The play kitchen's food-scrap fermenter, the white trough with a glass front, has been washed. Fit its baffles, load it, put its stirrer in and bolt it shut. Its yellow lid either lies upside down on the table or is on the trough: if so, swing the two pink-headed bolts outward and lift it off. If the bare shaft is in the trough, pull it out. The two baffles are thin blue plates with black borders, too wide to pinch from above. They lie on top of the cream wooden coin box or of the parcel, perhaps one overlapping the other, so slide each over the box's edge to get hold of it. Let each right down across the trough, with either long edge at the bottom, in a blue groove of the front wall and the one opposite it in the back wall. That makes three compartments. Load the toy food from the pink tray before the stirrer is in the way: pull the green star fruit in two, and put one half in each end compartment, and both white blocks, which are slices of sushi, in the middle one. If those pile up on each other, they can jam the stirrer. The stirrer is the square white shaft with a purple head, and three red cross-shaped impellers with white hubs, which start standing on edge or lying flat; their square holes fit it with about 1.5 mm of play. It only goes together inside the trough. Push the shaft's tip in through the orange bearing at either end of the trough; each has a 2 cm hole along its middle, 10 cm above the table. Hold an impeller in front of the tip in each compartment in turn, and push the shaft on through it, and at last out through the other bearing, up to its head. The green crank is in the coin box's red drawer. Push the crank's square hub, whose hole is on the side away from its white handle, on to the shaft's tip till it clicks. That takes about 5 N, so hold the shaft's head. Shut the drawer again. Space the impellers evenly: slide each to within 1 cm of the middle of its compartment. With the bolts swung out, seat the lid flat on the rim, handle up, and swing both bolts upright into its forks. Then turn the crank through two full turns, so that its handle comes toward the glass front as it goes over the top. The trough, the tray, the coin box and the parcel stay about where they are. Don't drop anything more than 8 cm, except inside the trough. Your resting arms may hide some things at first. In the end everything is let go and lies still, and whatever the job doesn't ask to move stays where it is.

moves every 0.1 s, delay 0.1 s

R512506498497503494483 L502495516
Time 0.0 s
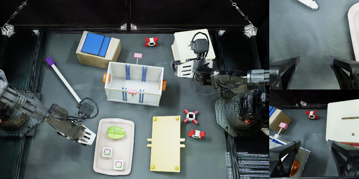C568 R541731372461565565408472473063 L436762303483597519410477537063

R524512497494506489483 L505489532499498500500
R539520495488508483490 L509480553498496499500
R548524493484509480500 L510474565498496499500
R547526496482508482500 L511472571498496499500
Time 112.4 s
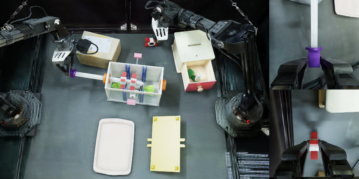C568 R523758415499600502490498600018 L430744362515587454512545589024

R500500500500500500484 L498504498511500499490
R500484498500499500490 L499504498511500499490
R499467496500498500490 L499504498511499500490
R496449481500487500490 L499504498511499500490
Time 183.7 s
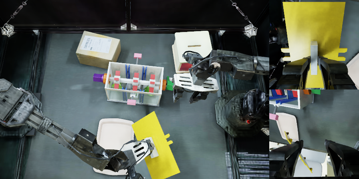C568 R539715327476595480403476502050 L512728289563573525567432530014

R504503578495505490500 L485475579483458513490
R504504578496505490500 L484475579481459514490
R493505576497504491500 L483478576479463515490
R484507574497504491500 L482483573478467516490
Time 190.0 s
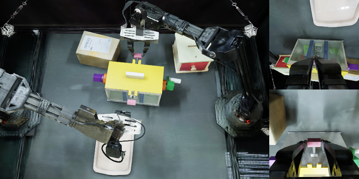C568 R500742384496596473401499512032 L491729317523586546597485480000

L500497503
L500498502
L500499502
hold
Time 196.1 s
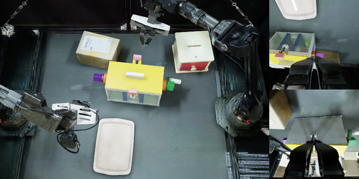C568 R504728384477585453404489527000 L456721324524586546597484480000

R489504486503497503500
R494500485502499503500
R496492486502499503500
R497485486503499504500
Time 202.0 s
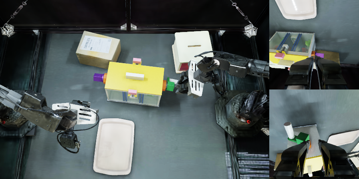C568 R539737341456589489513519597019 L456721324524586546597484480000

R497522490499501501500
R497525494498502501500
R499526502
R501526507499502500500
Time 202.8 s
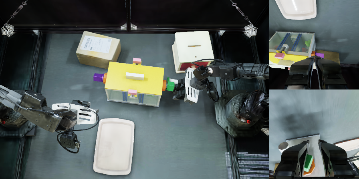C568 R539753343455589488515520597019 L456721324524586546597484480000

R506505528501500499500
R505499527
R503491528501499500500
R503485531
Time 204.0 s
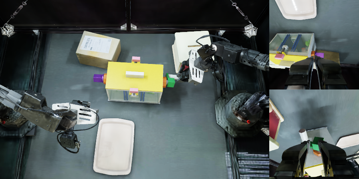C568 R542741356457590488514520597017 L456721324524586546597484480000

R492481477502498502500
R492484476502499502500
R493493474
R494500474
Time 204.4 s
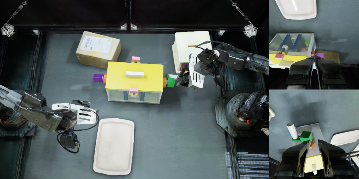C568 R540735348457589488513519597017 L456721324524586546597484480000

R495508476500500502500
R495513479
R497519485
R497522488499502501500
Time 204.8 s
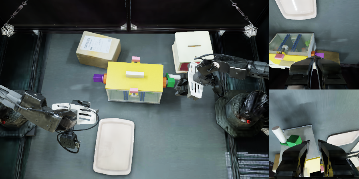C568 R538739340455589488513519597017 L456721324524586546597484480000

R498525495
R499527500499502500500
R501526508
R502524514499502500500
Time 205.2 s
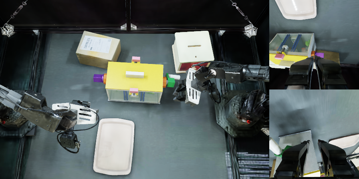C568 R538747338455588488514520597017 L456721324524586546597484480000

R504521521
R505518525
R506512526500501499500
R507507528
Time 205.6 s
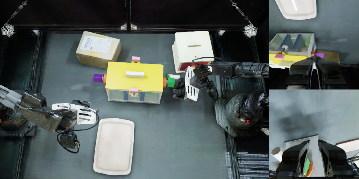C568 R539755345455589489515520597017 L456721324524586546597484480000

R505499527501499499500
R503492528
R501485525501498500500
R501480522
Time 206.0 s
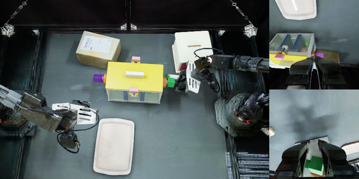C568 R542755353457589488514520597017 L456721324524586546597484480000

R500475519
R499470518
R497467512503501502500
R496466505503501502500
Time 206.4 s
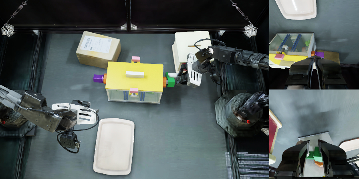C568 R542748357458590486513521597017 L456721324524586546597484480000

R495469498503500502500
R495474494
R494481492501499502500
R495486494
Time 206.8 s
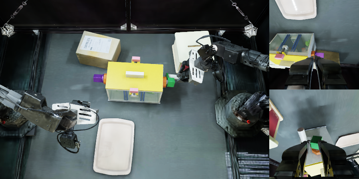C568 R542740355457590488514520597017 L456721324524586546597484480000

R496490498
R496492500502501502500
R496493502501501502519
R497494502501500501519
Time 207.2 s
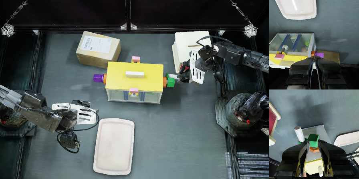C568 R541738354457589488514520597022 L456721324524586546597484480000

R503483503501500501511
R508472505
R511457506
R512449507
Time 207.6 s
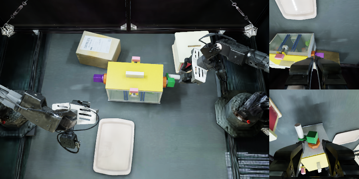C568 R543733354456589488513520597036 L456721324524586546597484480000

R508463505
R503481504
R500492503
R499495504
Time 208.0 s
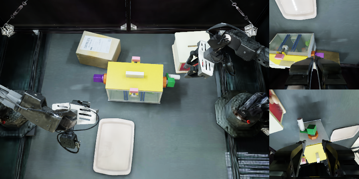C568 R545723355456589488513520597036 L456721324524586546597484480000

R499495504
R499496504
R499497502
R499498501
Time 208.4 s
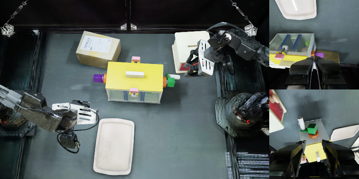C568 R545722355456589488513519597036 L456721324524586546597484480000

hold
hold
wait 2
R499518506507498497500
R497536511515496495500
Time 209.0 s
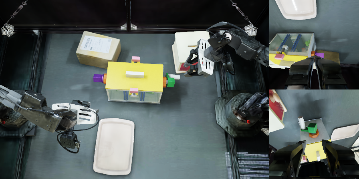C568 R545722356456589490514518597036 L456721324524586546597484480000

R496558513520494492500
R496569513522492491500
R495559510515494493500
R494545505508496496500
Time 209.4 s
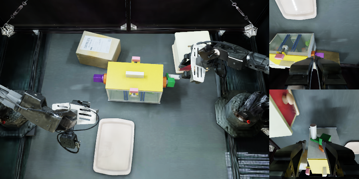C568 R543739362462592509509494599036 L456721324524586546597484480000

R495535501502498497500
R495530499
R498520496
R501512494
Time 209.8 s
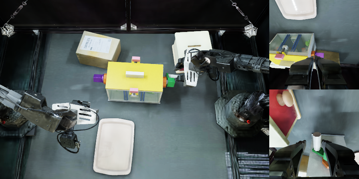C568 R540749365464592513508489599036 L456721324524586546597484480000

R503507494
R504507494
R504506494499498499479
R503504496500498499479
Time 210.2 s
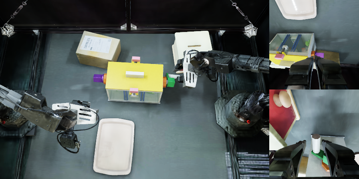C568 R540751364464592513508490599032 L456721324524586546597484480000

R502502498500499499488
R501502499
hold
hold
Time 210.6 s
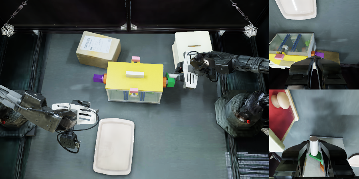C568 R540752363464593512506489599018 L456721324524586546597484480000

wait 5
R501498502
R502495504
R502488505
R501480507
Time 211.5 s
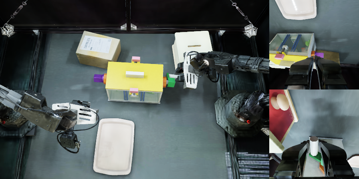C568 R541752363466593511506490599018 L456721324524586546597484480000

R499471504502499501500
R498466501
R497466493
R495468485502498501500
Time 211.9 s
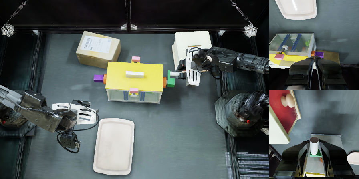C568 R542744363466594511506490599018 L456721324524586546597484480000

R494473479502497501500
R493478473502497501500
R493486471501497502500
R493492468501497502500
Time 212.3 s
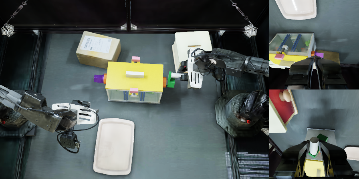C568 R541737356466593513506488599018 L456721324524586546597484480000

R494501471
R496508473500499501500
R496514479
R497519482499500502500
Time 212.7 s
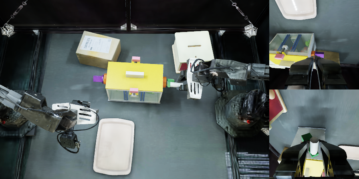C568 R540738347465593513506488599018 L456721324524586546597484480000

R497524488
R498527493499501501500
R499527501499502501500
R501527507
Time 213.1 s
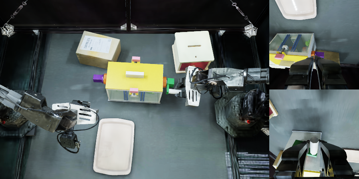C568 R540747343464592512507489599018 L456721324524586546597484480000

R502524515498502500500
R503521522498503500500
R503515527499503500500
R504510529
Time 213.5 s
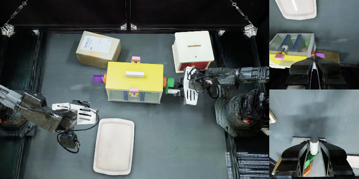C568 R540755348464593511507491599018 L456721324524586546597484480000

R503502530
R503495531500501500500
R502488528
R501482526500500500500
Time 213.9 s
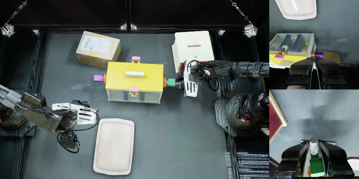C568 R542756357465593511507490599018 L456721324524586546597484480000

R499475521
R498470517501500501500
R498467509502499501500
R497465504503499501500
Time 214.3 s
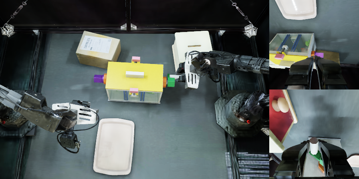C568 R542750362466594510506491599018 L456721324524586546597484480000

R495466495502499501500
R494467488502498502500
R493472481502497502500
R493477475502497501500
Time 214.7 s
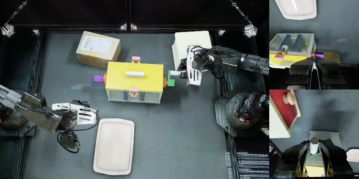C568 R542740361466593512507489599018 L456721324524586546597484480000

R493485470501497501500
R493492469501497501500
R494500470
R496507472500498501500
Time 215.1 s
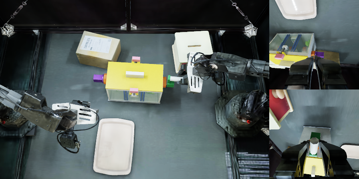C568 R540736352465593513506488599018 L456721324524586546597484480000

R497514477500499502500
R497518481
R497523487499500502500
R498526492499501501500
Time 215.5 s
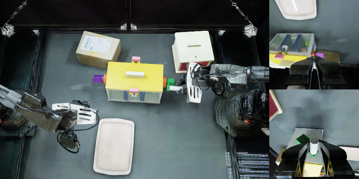C568 R540741344464592513506489599018 L456721324524586546597484480000

R499527501499502501500
R500528506498502500500
R501524514
R502522520499503500500
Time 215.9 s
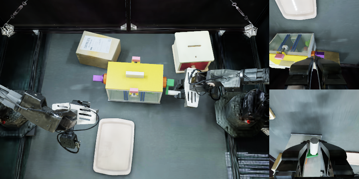C568 R540751344464593512507490599018 L456721324524586546597484480000

R503516526499503500500
R504511529
R504503531
R502497531500502501500
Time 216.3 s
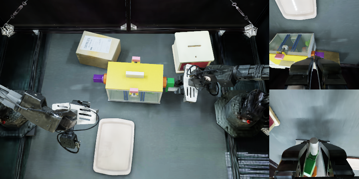C568 R541757352465593511507491599018 L456721324524586546597484480000

R500488529501501501500
R500482527501500500500
R499476522
R498471517501499500500
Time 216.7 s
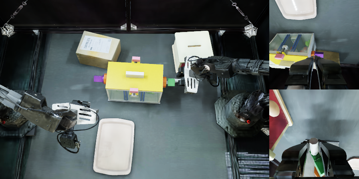C568 R542754360466593511506491599018 L456721324524586546597484480000

R497466511
R496464505
R495467500502500503500
R494471494502499503500
